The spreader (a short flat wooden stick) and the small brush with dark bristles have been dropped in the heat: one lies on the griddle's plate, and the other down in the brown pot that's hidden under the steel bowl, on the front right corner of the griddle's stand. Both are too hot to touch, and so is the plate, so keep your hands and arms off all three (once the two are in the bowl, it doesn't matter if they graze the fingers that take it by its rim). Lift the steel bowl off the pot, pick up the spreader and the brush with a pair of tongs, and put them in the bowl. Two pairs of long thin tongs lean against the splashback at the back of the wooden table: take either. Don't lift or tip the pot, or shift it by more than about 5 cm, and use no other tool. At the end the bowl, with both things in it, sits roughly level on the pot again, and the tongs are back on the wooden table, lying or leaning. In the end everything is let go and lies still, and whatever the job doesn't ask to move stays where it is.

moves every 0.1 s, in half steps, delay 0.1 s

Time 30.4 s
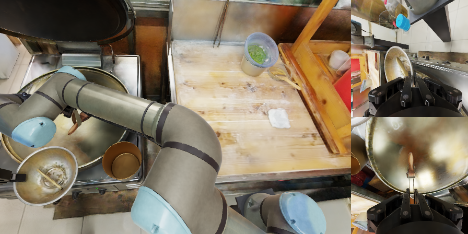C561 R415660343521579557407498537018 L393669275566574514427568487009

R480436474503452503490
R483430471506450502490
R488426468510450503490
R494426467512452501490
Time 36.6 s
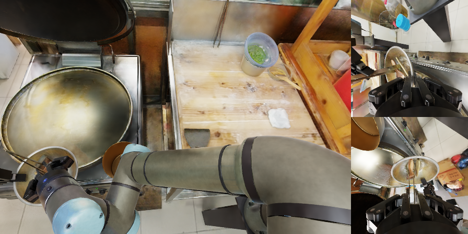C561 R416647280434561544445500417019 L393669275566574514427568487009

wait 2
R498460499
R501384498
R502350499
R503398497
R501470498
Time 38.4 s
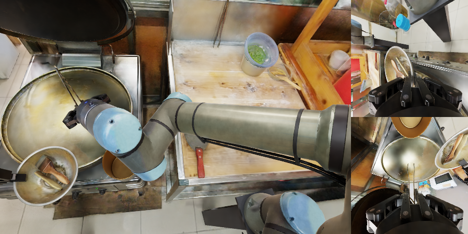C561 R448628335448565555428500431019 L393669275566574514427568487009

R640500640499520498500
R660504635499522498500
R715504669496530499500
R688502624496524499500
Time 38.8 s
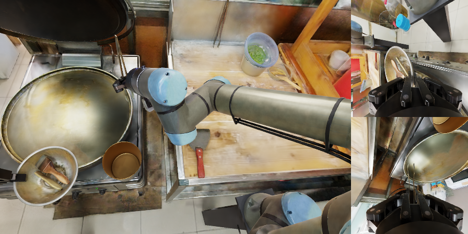C561 R478628362457566561418500443019 L393669275566574514427568487009

R650502589498518499500
R594502551500512500500
R540502521500506500500
R510500503
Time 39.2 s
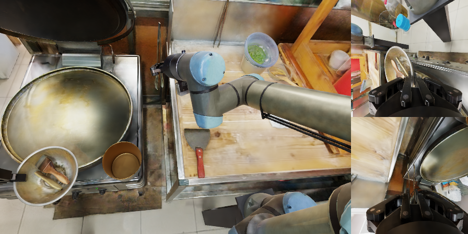C561 R498628374463567564413500450019 L393669275566574514427568487009

hold
hold
hold
hold
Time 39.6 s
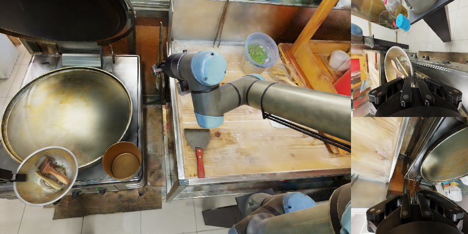C561 R498628374463567564413500450019 L393669276566574514427568487009

R502502515
R508502560498506499500
R522506624498514499500
R541514685498522499500
R564526729498526499500
R590540757496528499500
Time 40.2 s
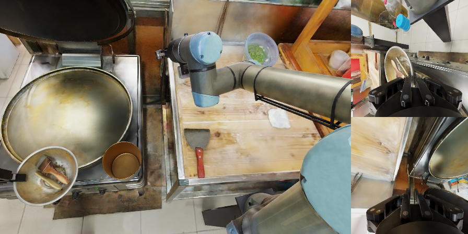C561 R504630403471568567408500460019 L393669276566574514427568487009

R619556769496530499500
R644570763496532499500
R660580743496530499500
R664584711496528499500
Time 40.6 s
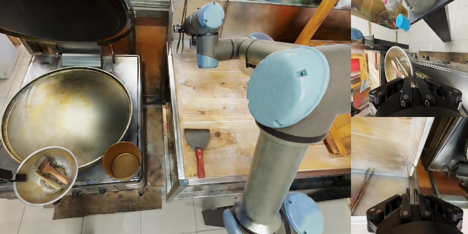C561 R528641450485570570402500479019 L393669276566574514427568487009

R654580671496524499500
R625568625496520499500
R583546575498512499500
R539524531
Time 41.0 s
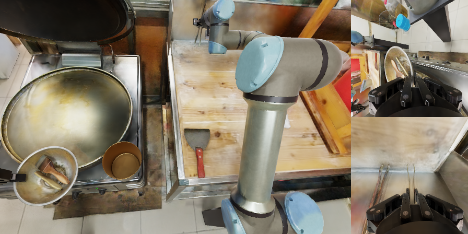C561 R552653476494571570400500492019 L393669276566574514427568487009

R511508507
hold
hold
hold
R499502502500500500530
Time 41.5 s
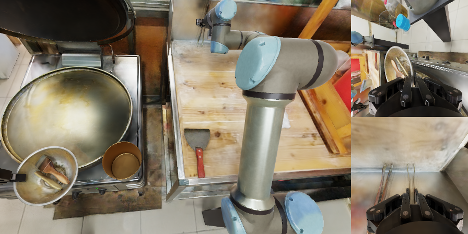C561 R553654477494571570400500492019 L393669276566574514427568487009

R499502502500500500530
R500502500500500500529
R500502500499500502516
hold
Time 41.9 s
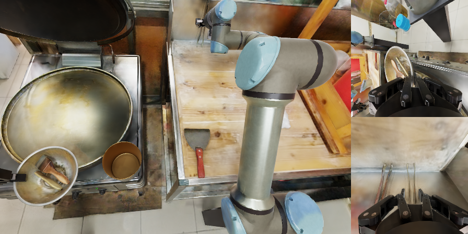C561 R553654477494571570400500492050 L393669276566574514427568487009

hold
hold
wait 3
R502472476
R505424427
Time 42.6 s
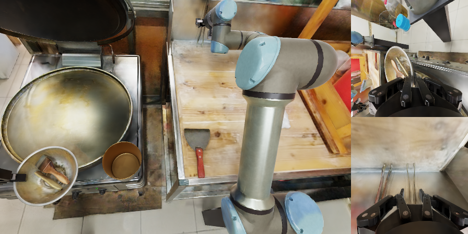C561 R553654476494571570400500492050 L393669276566574514427568487009

R507402405
R503430437
R501476482
R500496500
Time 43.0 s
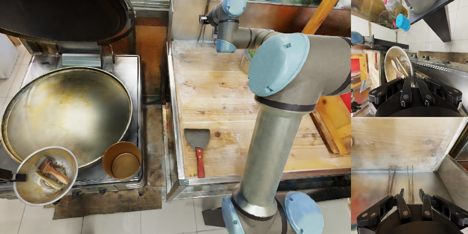C561 R554642464494571570400500492050 L393669276566574514427568487009

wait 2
L508500510
L530498533498508499491
L567496566498516499491
L606492591500526500491
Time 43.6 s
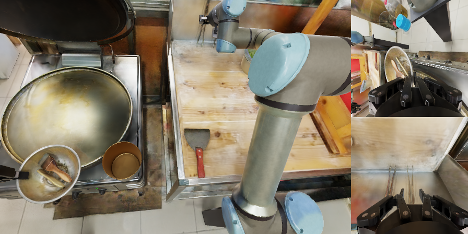C561 R554642464494571570400499492050 L397669281567574510427568489009

L642494601500530500491
L671494594500532500491
L686498578499530498491
L683500552499528498491
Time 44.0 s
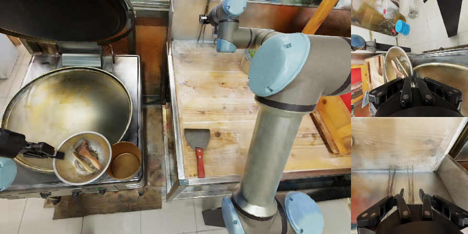C561 R554641464494571570400499492050 L426668298568574498426568504009

L656502530499524498491
L604500514498516499491
L546500506500506500491
L512500503
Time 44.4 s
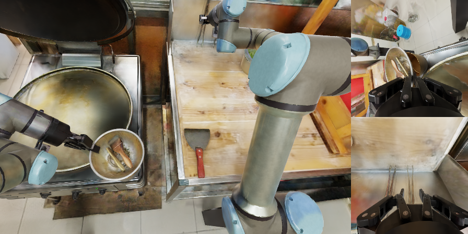C561 R554641464494571570400499492050 L447668302568573489428568511009

hold
hold
hold
L501528498
L501576496
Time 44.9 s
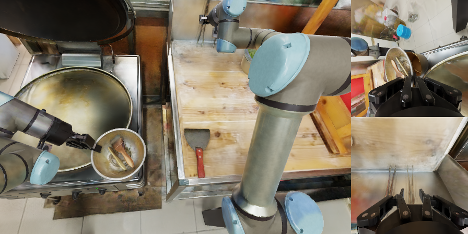C561 R554641464494571570400499492050 L447669302568573490428568511009

L500596494
L500562494
L501518498
hold
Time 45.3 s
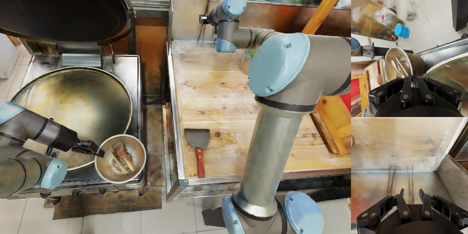C561 R554641464494571570400499492050 L447681301568573490428568511009

hold
hold
L500500500500500500531
L500500500500500500531
L500500500500500500531
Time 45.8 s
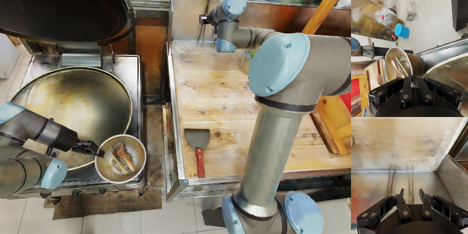C561 R554641464494571570400499492050 L447681301568573490428568511019

L500500500500500500521
L500500500500500500509
hold
hold
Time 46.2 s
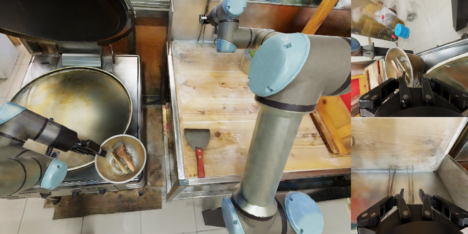C561 R554641464494571570400499492050 L447681301568573490428568511040

L493492502
L479470507
L461444512
L449426511
L450426507
